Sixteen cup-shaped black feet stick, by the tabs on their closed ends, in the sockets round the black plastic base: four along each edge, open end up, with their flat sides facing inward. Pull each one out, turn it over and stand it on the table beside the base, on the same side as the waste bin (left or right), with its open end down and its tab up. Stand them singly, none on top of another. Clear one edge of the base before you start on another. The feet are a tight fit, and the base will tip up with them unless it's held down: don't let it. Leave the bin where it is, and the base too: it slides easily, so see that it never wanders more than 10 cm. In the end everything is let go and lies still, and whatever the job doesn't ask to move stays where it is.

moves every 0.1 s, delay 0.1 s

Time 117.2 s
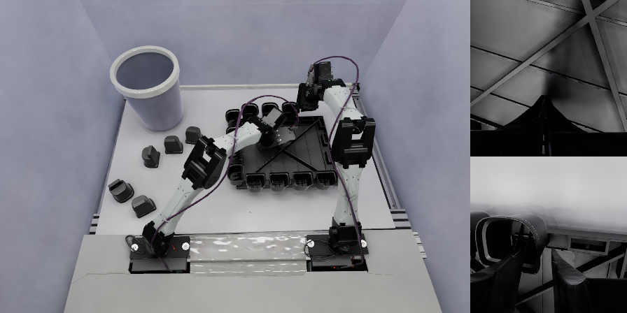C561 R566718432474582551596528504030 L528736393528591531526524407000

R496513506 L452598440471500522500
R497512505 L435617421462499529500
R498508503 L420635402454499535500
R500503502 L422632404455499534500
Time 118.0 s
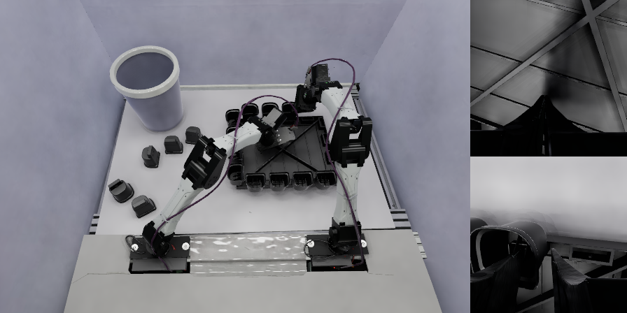C561 R564722434474582551596528504030 L528736393528591531526524407000

L423626405456499533500
L423626405456499533500
L423626405456499533500
L423626405456499533500
L423626405456499533500
L423626405456499533500
L423626405456499533500
L423626405456499533500
L423626405456499533500
R500499499500500500481 L423626405456499533500
R500500499500500500481 L423626405456499533500
R500499499500500500483 L423626405456499533500
R500497500501500500495 L423626405456499533500
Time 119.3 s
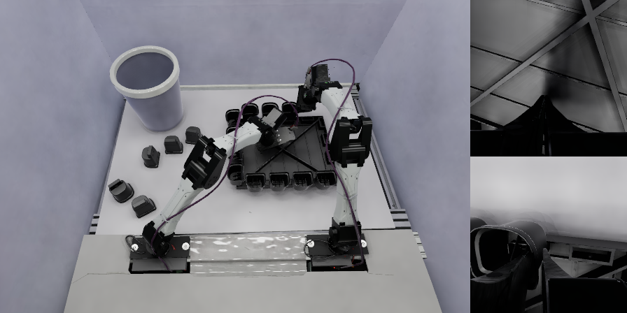C561 R564723434474582550596528504011 L528736393528591531526524407000

R500496501501500500490 L423626405456499533500
R499496501501500500492 L423626405456499533500
R499496501501500500494 L423626405456499533500
R499496501501499501494 L423626405456499533500
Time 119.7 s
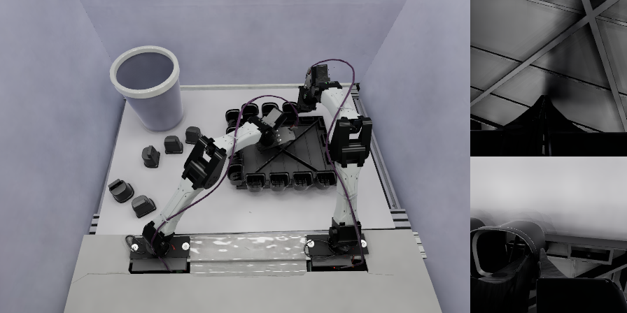C561 R565723434475583550596527503006 L528736393528591531526524407000

R500496501501500501494 L423626405456499533500
R499496501 L423626405456499533500
R498496501 L423626405456499533500
R495484506505499502495 L423626405456499533500
R493471512509499504495 L423626405456499533500
R488445520517498507495 L423626405456499533500
R484419528524497510495 L423626405456499533500
R481402530528496512495 L423626405456499533500
R479385532531495513495 L423626405456499533500
R478376531532495513495 L423626405456499533500
R477366529532495514495 L423626406456499533500
R477369529532495513495 L423626405456499533500
R478374529532495514495 L423626405456499533500
R481391526530496511495 L423626405456499533500
